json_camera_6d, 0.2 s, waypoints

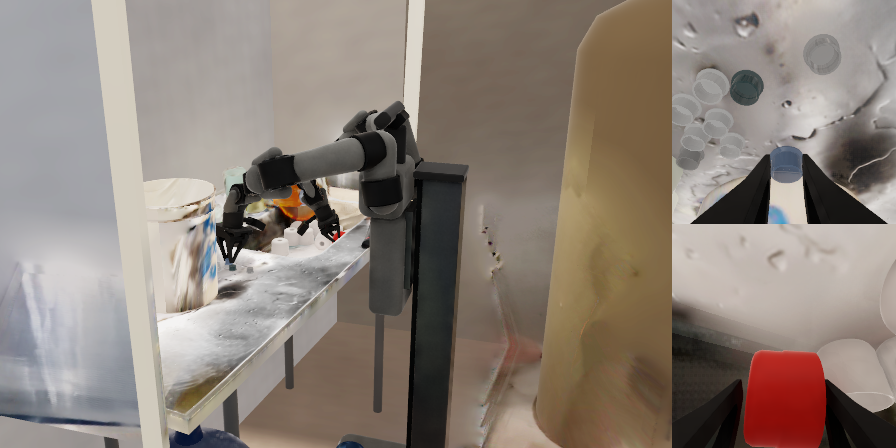R 5 54 2347, 43 85 32, -4 -33 94, 51. L -296 94 1904, -12 97 21, 75 23 -62, 20. Base. Camera 796, 0 -94 -34
{"right": {"position": [0.005, 0.054, 2.347], "rotation": [-0.902, 0.416, 0.113, -0.036, -0.335, 0.942], "gripper": 0.051}, "left": {"position": [-0.296, 0.094, 1.904], "rotation": [0.652, -0.084, 0.753, 0.748, 0.229, -0.622], "gripper": 0.020}, "base": [0.000, 0.000, 0.000]}

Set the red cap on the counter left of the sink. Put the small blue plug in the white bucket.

{"right": {"position": [-0.012, 0.027, 2.339], "rotation": [-0.910, 0.400, 0.108, -0.038, -0.341, 0.939], "gripper": 0.030}, "left": {"position": [-0.297, 0.064, 1.896], "rotation": [0.647, -0.076, 0.758, 0.750, 0.242, -0.616], "gripper": 0.005}, "base": [0.000, 0.000, -0.001]}
